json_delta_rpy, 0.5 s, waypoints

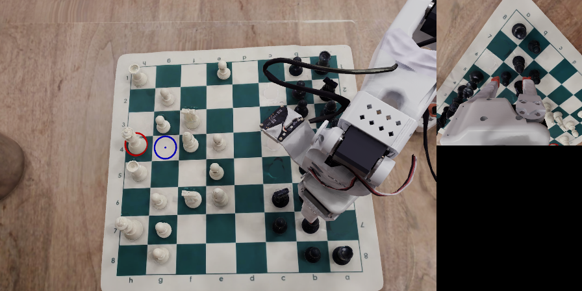R 126 153 72, 1 -2 -100, 77 64 -1, 30. Camera 201 262 558, 8 -35 -93, -100 3 -10

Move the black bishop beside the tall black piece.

{"arm": {"position": {"x": 7.2, "y": 11.5, "z": -19.1}, "rotation": {"roll": 0.7, "pitch": -0.6, "yaw": 0.1}, "grip": 0.27}}
